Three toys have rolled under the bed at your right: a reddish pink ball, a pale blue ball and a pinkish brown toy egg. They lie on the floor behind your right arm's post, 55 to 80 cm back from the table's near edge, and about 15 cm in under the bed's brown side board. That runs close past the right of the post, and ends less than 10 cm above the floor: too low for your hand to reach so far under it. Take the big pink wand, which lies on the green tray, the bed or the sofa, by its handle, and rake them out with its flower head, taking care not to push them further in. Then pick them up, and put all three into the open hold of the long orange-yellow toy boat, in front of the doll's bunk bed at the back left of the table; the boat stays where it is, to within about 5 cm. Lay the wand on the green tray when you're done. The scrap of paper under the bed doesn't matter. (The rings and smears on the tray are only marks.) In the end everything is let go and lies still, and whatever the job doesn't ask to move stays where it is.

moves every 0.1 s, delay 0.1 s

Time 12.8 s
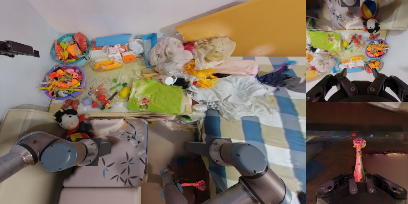C571 R578850133569572499499500400033 L375586327498588548400498500088

R591506473
R590503484
R590502493
R590501498
R589501500
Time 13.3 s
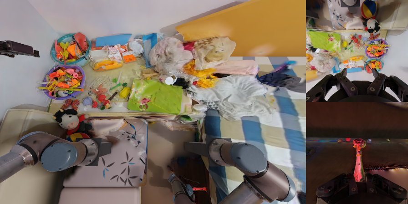C571 R604852124569572499499499400033 L375586327498588548400498500088

R578500499501501499490
R568500497501503499490
R547500488501509499490
R530500480501515499490
R514500479500521499490
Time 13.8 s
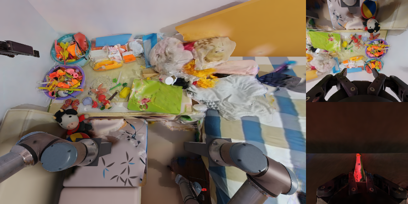C571 R625852122569572497496500400033 L375586327498588548400498500088

R504500480500524499490
R497500485500526499490
R493500489500527499490
R489500492500527499490
R488500495500527499490
